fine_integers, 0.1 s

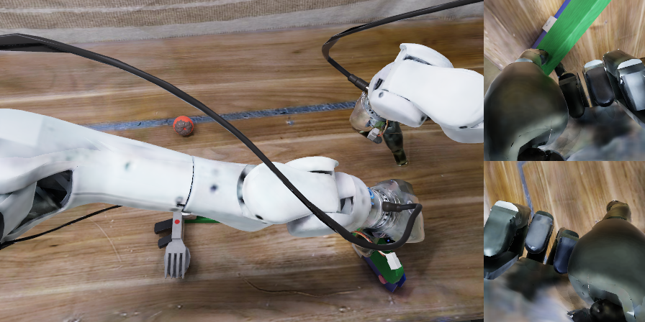R 525 -297 145, -13 -57 -81, -93 -22 30, 62, tips -18 -124 248, -16 -198 249, 5 -144 145, 30 -140 147, 46 -147 132. L 371 -233 103, 26 9 -96, 32 -95 -1, 13, tips -43 152 230, -42 176 229, -22 150 141, 1 149 140, 15 160 128. Camera 29 42 881, 57 -9 -82, -15 -99 0
52546,-29654,14539,20649,-14988,3201,6221,-1772,-12362,24763,-1579,-19798,24852,471,-14395,14534,2980,-13956,14667,4642,-14708,13249,37139,-23341,10344,-30225,-4959,-4189,1304,-4274,15249,23009,-4193,17555,22889,-2176,14975,14149,90,14897,14034,1519,15986,12814

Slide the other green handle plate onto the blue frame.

52549,-29668,14535,20645,-14994,3199,6487,-1768,-12378,24763,-1569,-19769,24851,471,-14396,14534,2980,-13956,14666,4632,-14728,13236,37233,-23299,9975,-30212,-4924,-4221,0,-4273,15247,23010,-4188,17543,22884,-2177,14976,14148,90,14898,14034,1517,15990,12811
